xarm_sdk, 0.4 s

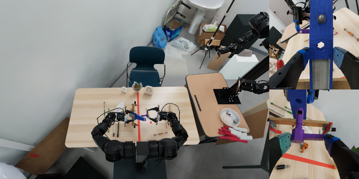R 310 -89 195, 19 98 -7, 80 -11 59, 51. L 286 16 201, -1 -100 -10, -86 6 -51, 37. Camera -97 46 1329, 49 -3 -87, -4 -100 1
right.set_servo_cartesian([310.0, -89.0, 195.1, 96.8, -53.3, 163.7])
right.set_gripper_position(469)
left.set_servo_cartesian([286.2, 15.6, 201.1, -100.9, -58.7, -171.4])
left.set_gripper_position(340)

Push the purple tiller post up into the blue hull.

right.set_servo_cartesian([309.3, -77.7, 208.4, 93.2, -52.0, 168.5])
right.set_gripper_position(95)
left.set_servo_cartesian([286.7, 13.1, 201.7, -99.8, -58.2, -171.8])
left.set_gripper_position(0)
